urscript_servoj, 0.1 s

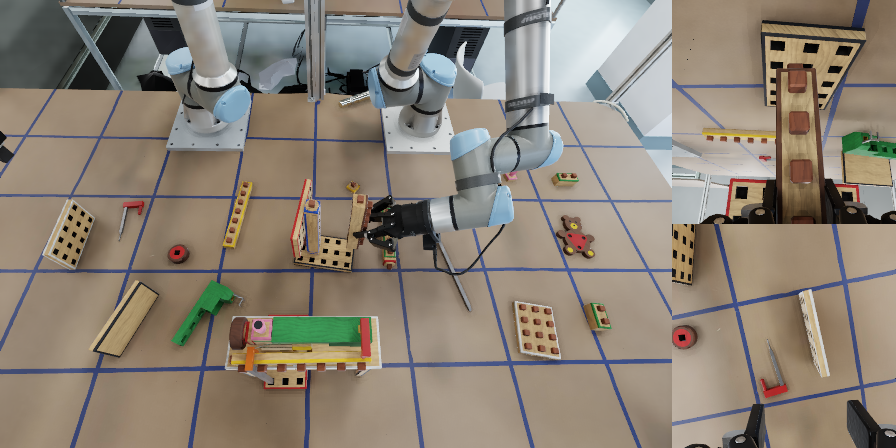R joints 49 -91 90 -90 -89 -31, 459 -587 344, 0 0 -100, -16 -99 -1, 58. L joints -79 -107 -113 -77 35 -60, 502 114 151, -11 -86 -50, 99 -9 -6, 32. Camera 869 24 809, -50 5 -87, 2 100 4
servoj([0.8537, -1.5869, 1.5785, -1.5736, -1.5524, -0.5475]) # right
rq_move(85) # right
servoj([-1.3759, -1.8757, -1.9786, -1.3475, 0.6091, -1.0523]) # left
rq_move(161) # left

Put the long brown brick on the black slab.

servoj([-1.3822, -1.9024, -1.9609, -1.3540, 0.6073, -1.0141]) # left
rq_move(255) # left
